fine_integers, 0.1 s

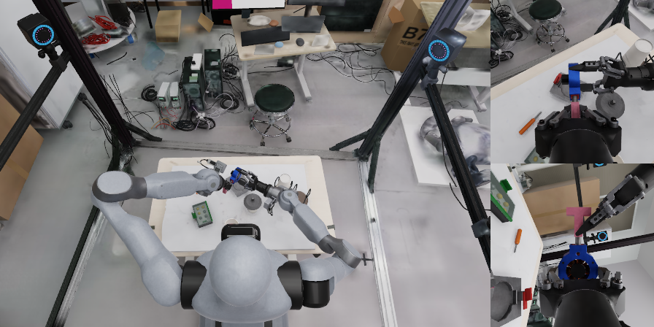R 578 32 201, 52 85 -2, 16 -8 98, 76. L 513 67 220, 42 -25 -87, -51 -86 0, 16. Camera -157 -11 1459, 54 0 -84, -1 -100 0
57751,3200,20116,7361,19389,20026,7599,51312,6724,21982,28164,-7678,7302,1640

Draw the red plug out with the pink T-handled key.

57637,3227,20058,7361,19401,20011,3527,50538,7096,22099,28175,-7683,7282,0
